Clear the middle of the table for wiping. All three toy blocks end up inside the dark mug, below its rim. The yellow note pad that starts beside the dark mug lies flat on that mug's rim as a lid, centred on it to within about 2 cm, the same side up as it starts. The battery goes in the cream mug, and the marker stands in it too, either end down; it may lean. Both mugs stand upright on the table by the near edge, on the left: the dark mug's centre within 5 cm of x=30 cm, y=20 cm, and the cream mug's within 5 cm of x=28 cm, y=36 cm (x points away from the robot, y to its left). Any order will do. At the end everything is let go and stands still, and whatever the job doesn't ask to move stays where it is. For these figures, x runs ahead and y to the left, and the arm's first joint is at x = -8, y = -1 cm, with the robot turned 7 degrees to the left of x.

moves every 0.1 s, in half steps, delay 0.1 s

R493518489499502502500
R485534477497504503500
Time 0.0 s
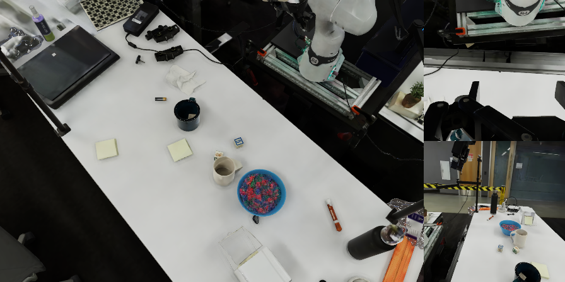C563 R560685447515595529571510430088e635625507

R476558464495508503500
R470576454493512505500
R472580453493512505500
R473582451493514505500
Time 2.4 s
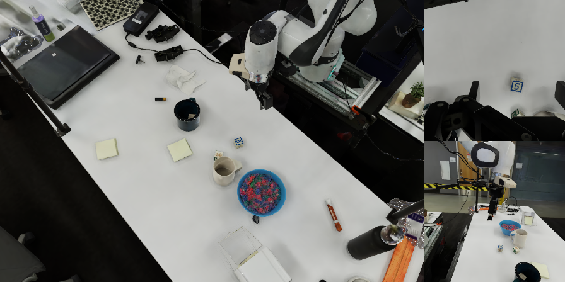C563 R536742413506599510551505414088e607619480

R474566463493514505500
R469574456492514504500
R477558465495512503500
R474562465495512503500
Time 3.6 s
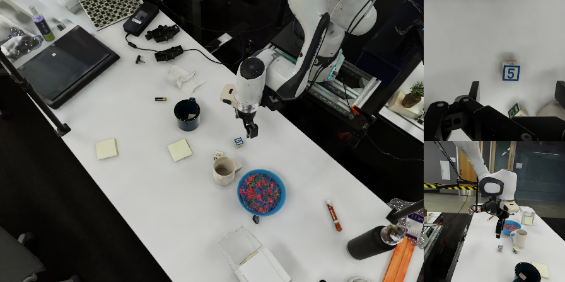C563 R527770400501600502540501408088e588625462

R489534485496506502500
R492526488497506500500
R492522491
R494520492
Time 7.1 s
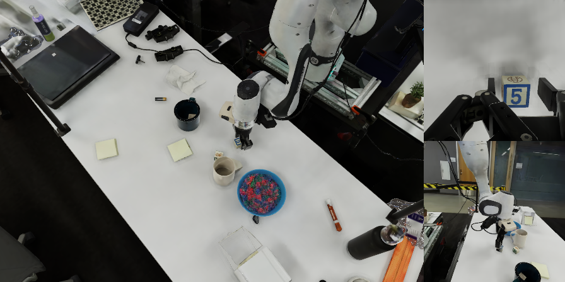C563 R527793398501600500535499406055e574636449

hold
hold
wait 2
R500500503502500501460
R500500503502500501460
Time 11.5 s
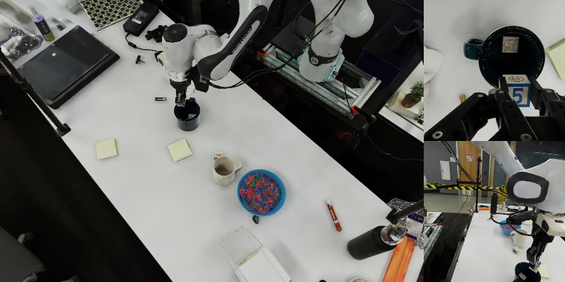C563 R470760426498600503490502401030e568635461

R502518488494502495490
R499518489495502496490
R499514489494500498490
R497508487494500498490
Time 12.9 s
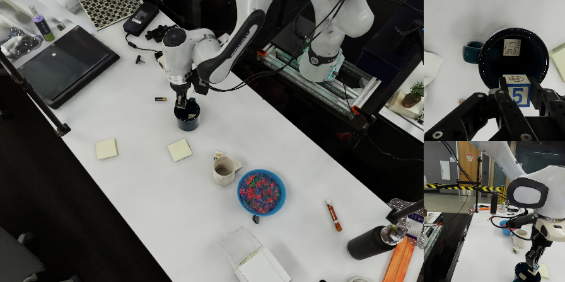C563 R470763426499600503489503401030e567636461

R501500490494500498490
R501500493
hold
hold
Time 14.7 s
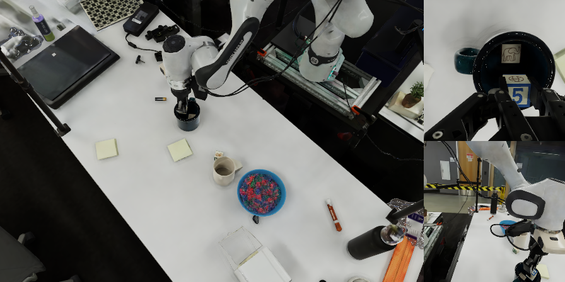C563 R471774425501600500486500401030e562640459

R500528500500506503490
R500522500
R498522499
R498516499
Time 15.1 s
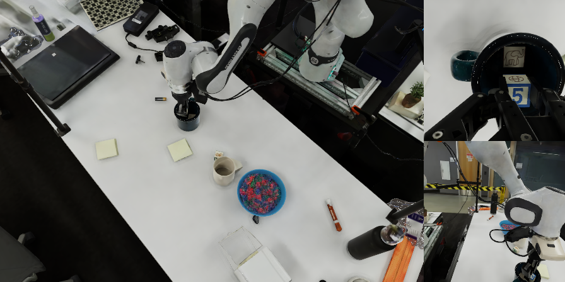C563 R471778425501600500486500401030e560642458

R498516499
R498516499
R498518499
R498520499
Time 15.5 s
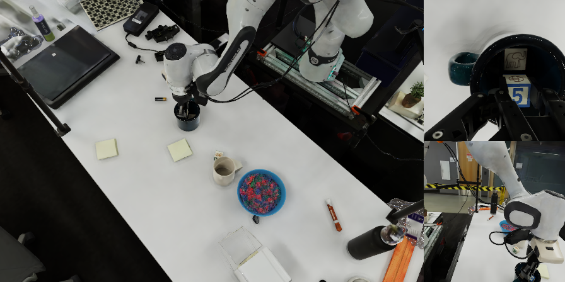C563 R471780425501600500486500401030e559643457

R498516499
R498510499
R496504499
R496500499
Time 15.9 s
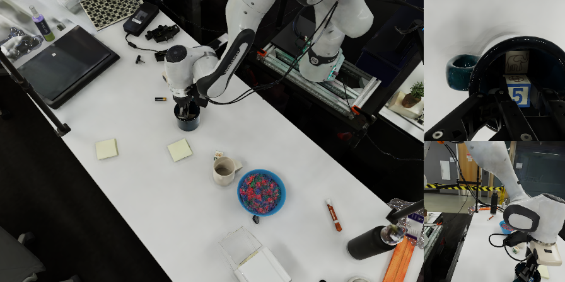C563 R471782425501600500486500401030e559644457

hold
hold
hold
hold
hold
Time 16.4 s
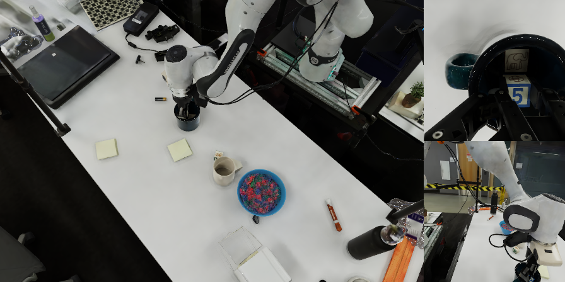C563 R471782425500600500485500401030e559644457

hold
hold
hold
hold
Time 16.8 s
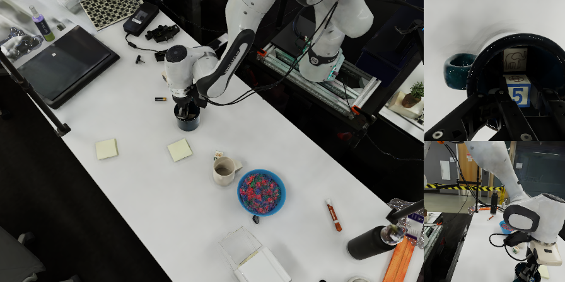C563 R471782425500600500484500401030e559644457

R502502501500500500514
R502502501500500500508
R502500501500500500508
hold
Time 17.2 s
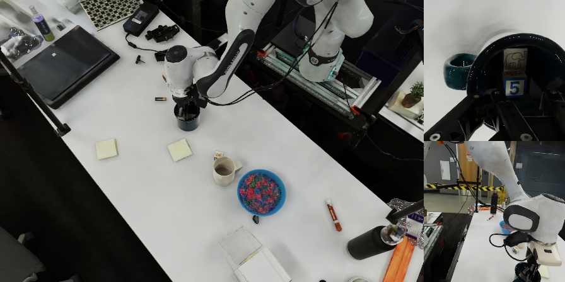C563 R470782425500600500484500401037e559644457

hold
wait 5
R504480501
R506460502
R507436504
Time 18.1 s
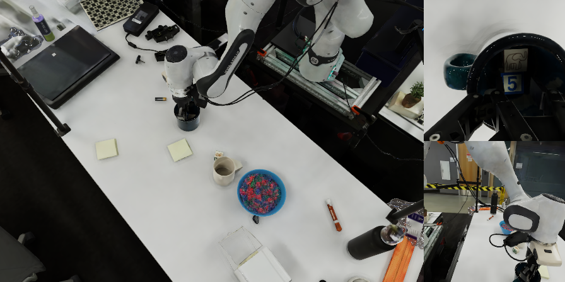C563 R470782425500600500483500401037e559643457

R513416506
R509404518502496504500
R504400529504492511500
R486424551504488517500
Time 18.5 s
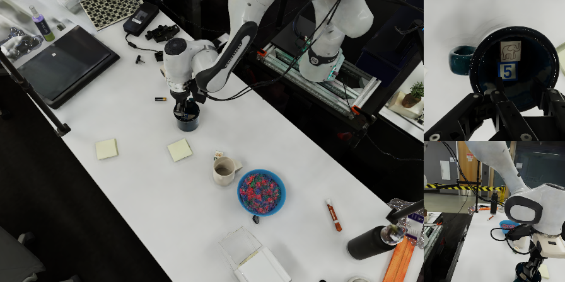C563 R468771425496600499485498401037e562640459

R473454569505484522500
R463478576504482524500
R454500579505480525500
R449510580505480525500
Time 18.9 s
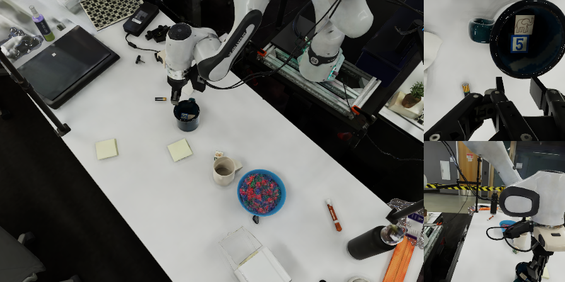C563 R461766434484599499490497401037e565636463

R444512576504480527500
R442522572504478527500
R441532570505478528500
R442540563504478527500
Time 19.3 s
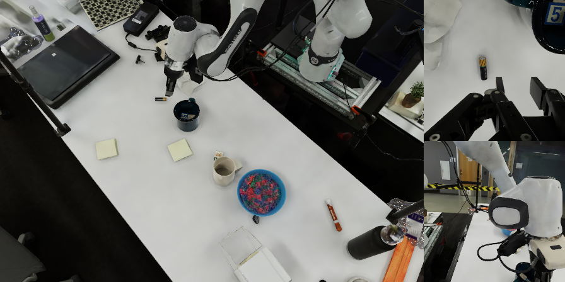C563 R452767445470595498498497400037e562638466

R455552548504480524500
R469558531503482521500
R479556519504486517500
R487550510504486514500
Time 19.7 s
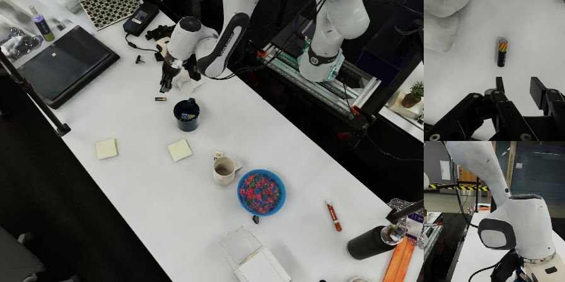C563 R446775452459591496505498400037e556643468

R489538504504488511500
R492530504502490507500
R495522506503492503500
R496520505504494501500
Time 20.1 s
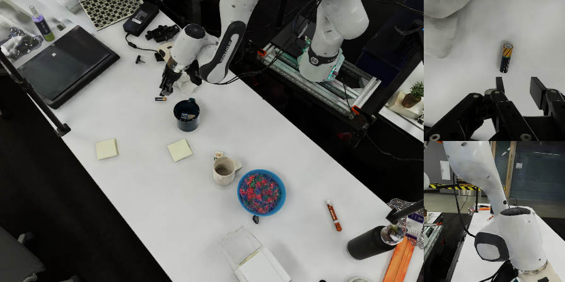C563 R445780452455589495507499400037e552647468

R495518503504494501500
R493518502504494501500
R493522502504494501500
R492516501503494503500
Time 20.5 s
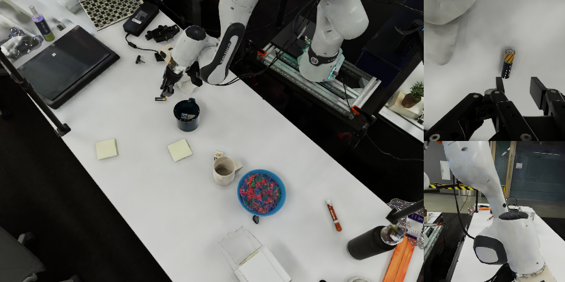C563 R446783453455589495508499400037e551648468

R492512501503494503500
R489506501504494501500
R490504502503494500500
R490502502503494500500
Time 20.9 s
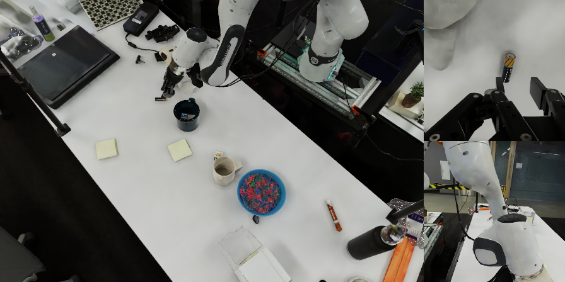C563 R446784452455589495508499400037e550649468

R490502502503494500500
R492502504503494500500
R492502504504494501500
R493504502
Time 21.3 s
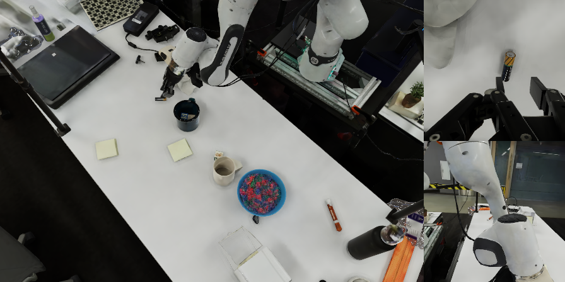C563 R445784452455589495508499400037e550649468

R493504502
R493504502
R493504502
R493502502
R494502500
R496502502
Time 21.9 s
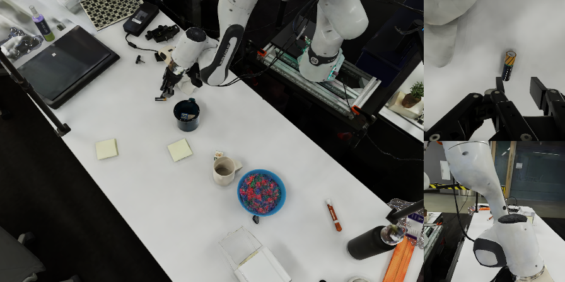C563 R445784452455589495509499400037e550649468

R496502502
R496502502
R496502502
R496502502
R497502503
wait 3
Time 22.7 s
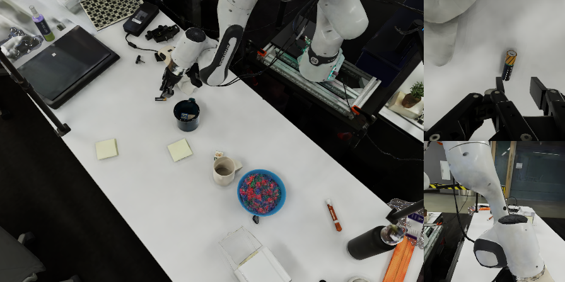C563 R444784452455589495510500401037e549650468

hold
hold
hold
hold
hold
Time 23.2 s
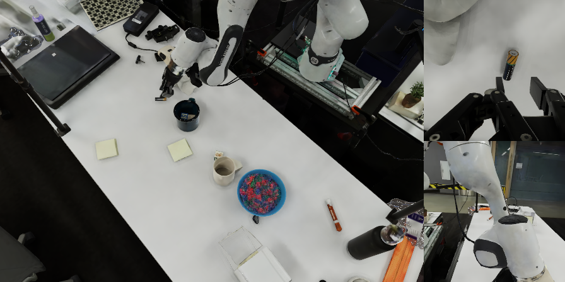C563 R444784453455589496510500401037e549650468

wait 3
R499516502
R496530502
R496528502
R494530500
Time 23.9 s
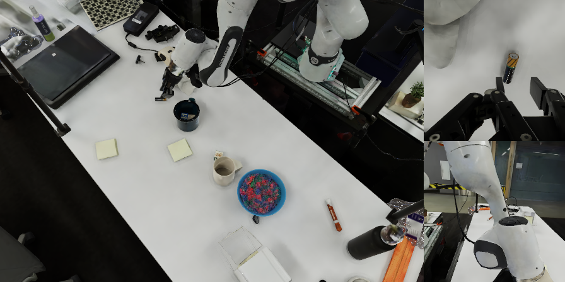C563 R445787453455589496511501401037e548651468

R494528500
R494520500
R494520500
R494518500
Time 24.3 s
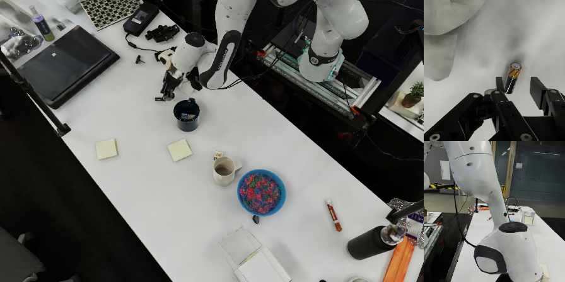C563 R445791453456590496511501401037e546654467

R494518500
R494518500
R494518500
R494518500
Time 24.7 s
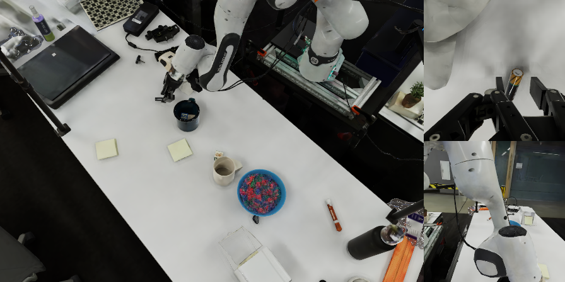C563 R444794453456590496511501401037e545656467

R494514500
R494508500
R496502499
R496498499
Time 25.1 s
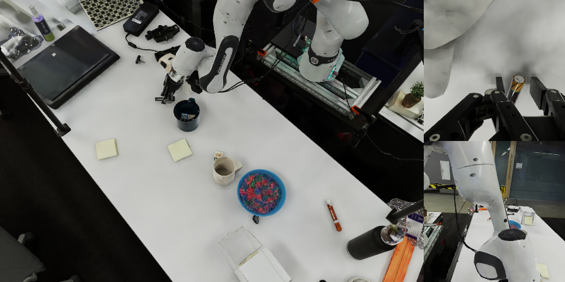C563 R444795453456590496511501401037e544657466

R496498499
hold
R497498500497502500463
R497500500497502500463
R500500500497502500466
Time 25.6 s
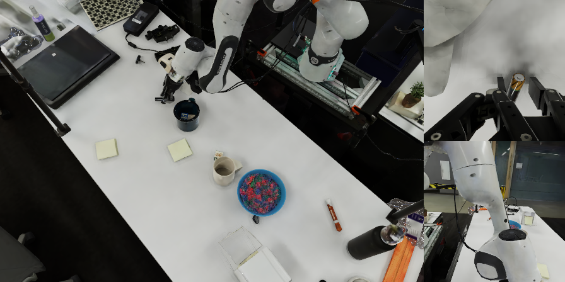C563 R444795453455589496511501401023e544657466

R500500500497502500477
R500500500497502500486
R500500500497502500487
R500500500497502500487
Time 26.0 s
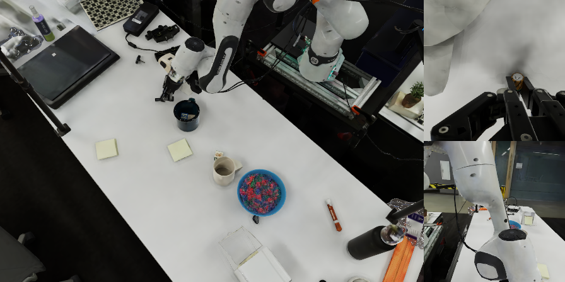C563 R444795453455589496511501401014e544657467

hold
hold
hold
hold
R501478498
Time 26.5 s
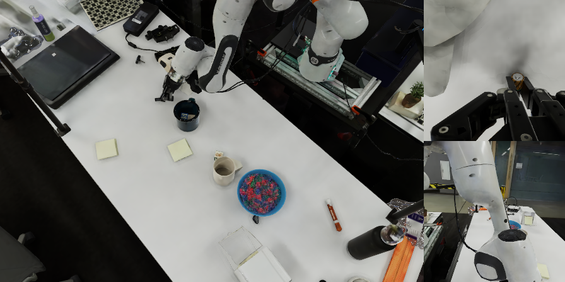C563 R444795453455589496510500401014e544657467

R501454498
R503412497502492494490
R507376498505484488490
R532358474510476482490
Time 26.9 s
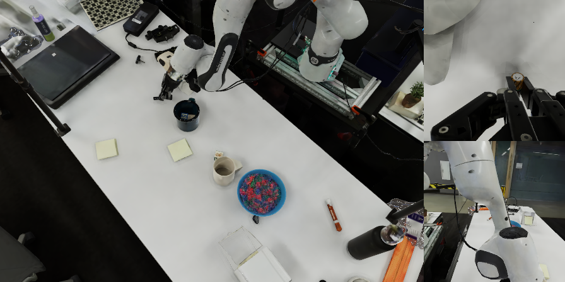C563 R442789452456590495512500401014e547653468

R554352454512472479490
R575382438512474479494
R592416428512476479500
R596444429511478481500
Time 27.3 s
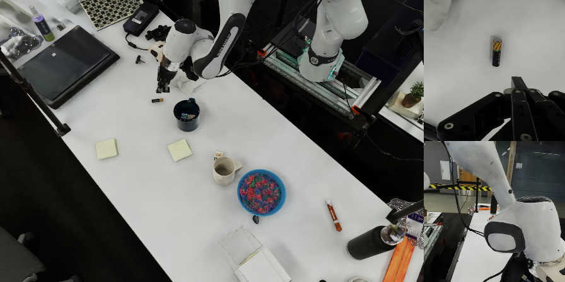C563 R445770443464593493523502403000e555643469

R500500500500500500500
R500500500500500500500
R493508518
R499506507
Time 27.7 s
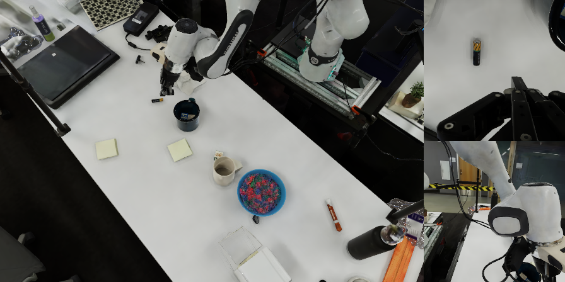C563 R448768440466594493525502403000e559640468

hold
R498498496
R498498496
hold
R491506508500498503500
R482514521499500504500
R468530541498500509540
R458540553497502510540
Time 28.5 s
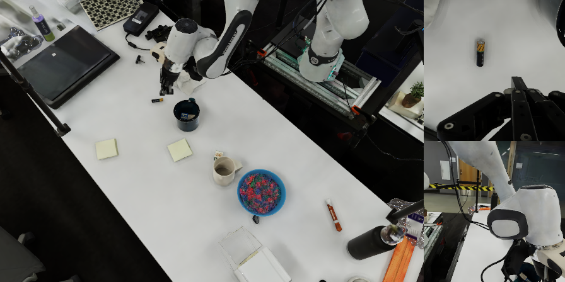C563 R447769442464593493525502403004e557641470

R462540549495502509537
R466542537496500507527
R474540522496500507517
R478536513496500507507
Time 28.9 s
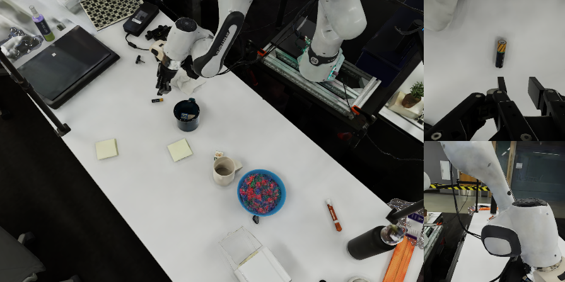C563 R442776450460591492523501403041e552645473

R482532509498500506500
R486526507
R489522504
R492518501
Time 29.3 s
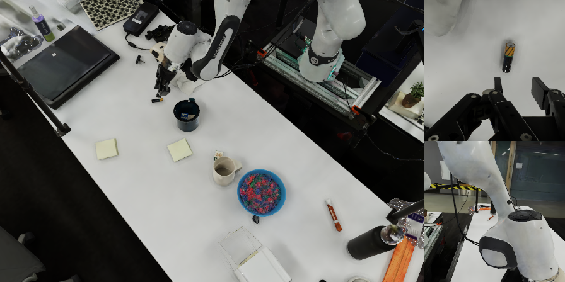C563 R440780451458590491522501402041e549649474

R494518498
R496518499
R496520499
R497514500
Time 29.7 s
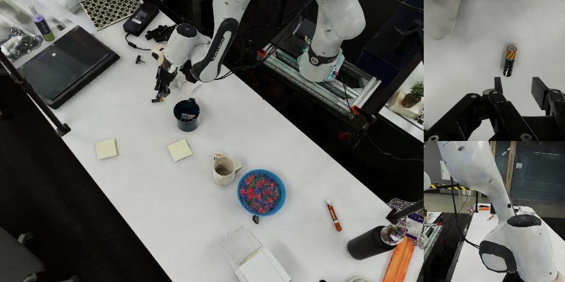C563 R440783451458590491522500402041e548650473

R497510500
R497504500
hold
hold
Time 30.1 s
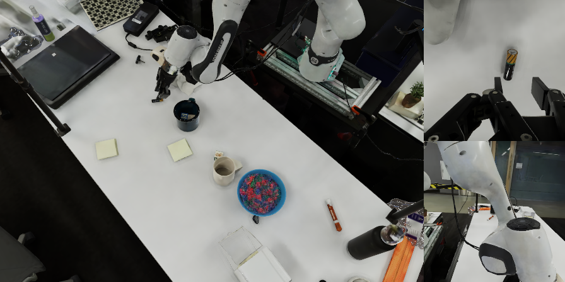C563 R440784451458590491522500402041e547651473

hold
hold
hold
hold
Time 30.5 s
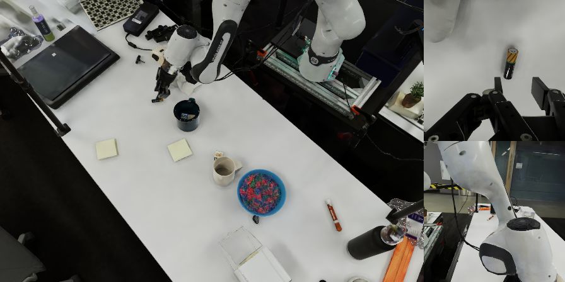C563 R440784451458590491523501403041e547651473

hold
R499516502
R499530502
R499528502
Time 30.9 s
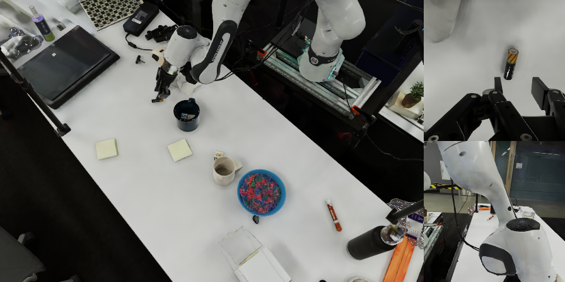C563 R440785451458590491523501403041e546652473

R497532500499500502500
R496530499
R496522499
R497520500
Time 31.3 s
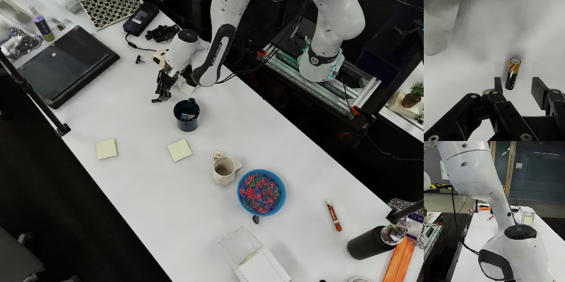C563 R440790451457590490523500403041e544655473

R498518499
R498518499
R498518499
R498520499
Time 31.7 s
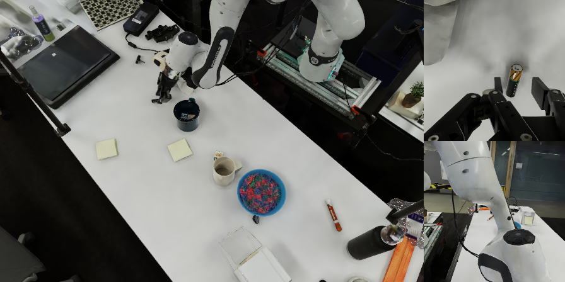C563 R440793451457590490523500403041e543657473

R498520499
R497514500
R497508500
hold
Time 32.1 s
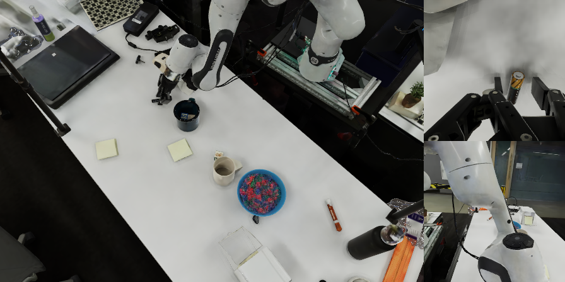C563 R440795451457590490523500403041e542659473

hold
hold
hold
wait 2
R501500498500498500460
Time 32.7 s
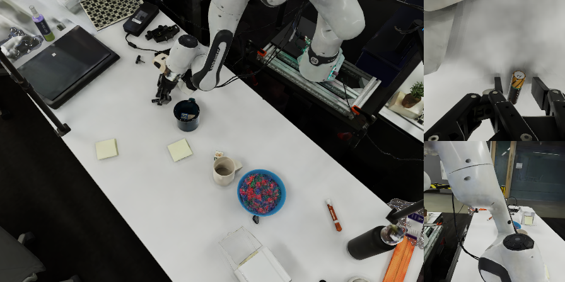C563 R439795451457590490523500403041e541659473

R501500498500498500460
R501500498500500500463
R502500501500500500474
R502500501500500500484
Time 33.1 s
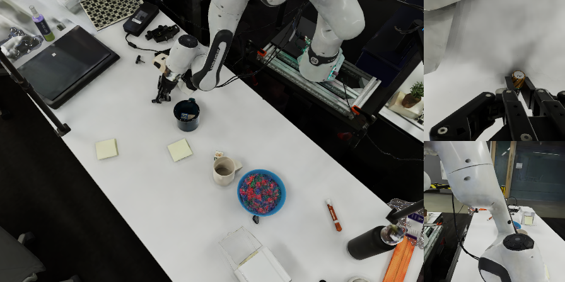C563 R439795451457590490523500403014e542659474

R502500501500500500487
R502500501500500500487
R502500501500500500487
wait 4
R501478498
R501456498501498498490
R511416491504492493490
R518382484507486488490
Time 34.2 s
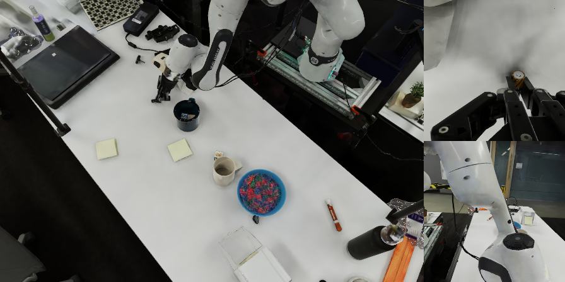C563 R438793451457589490524500403014e543657474

R545364462510482482490
R570360441512480479490
R588386433512482479490
R598414430511484481490
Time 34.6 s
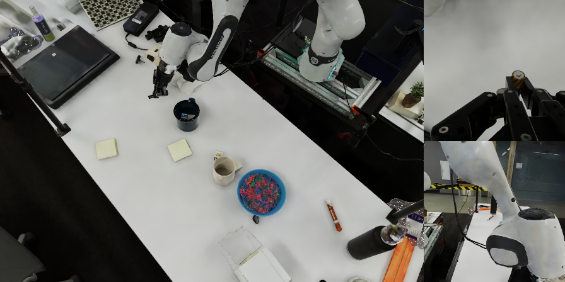C563 R441774443464593489534502406014e551647473

R597438438513486482490
R575462464510492485490
R569468467510494488490
R569468464510494488490
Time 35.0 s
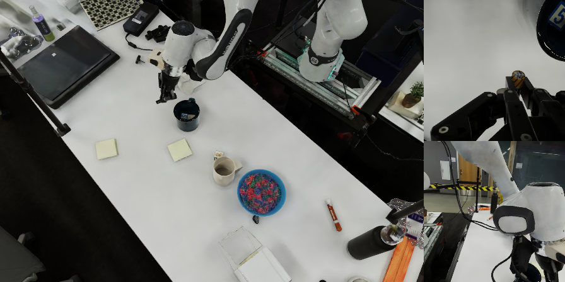C563 R451767432471595490542503409014e559640469

R575464454512494486490
R563466462507496488490
R566464459509496489490
R569464456509496489490
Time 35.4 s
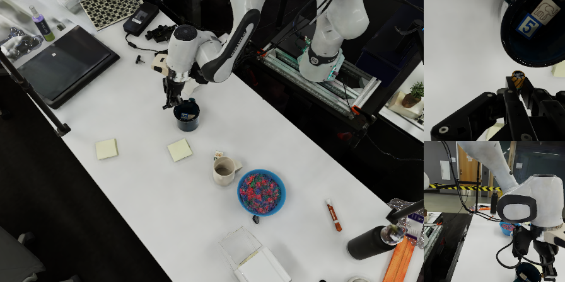C563 R458764424476597491548504412014e563637467

R575464448510494488490
R565468460509496489490
R566468456507496488490
R567468454509496486490
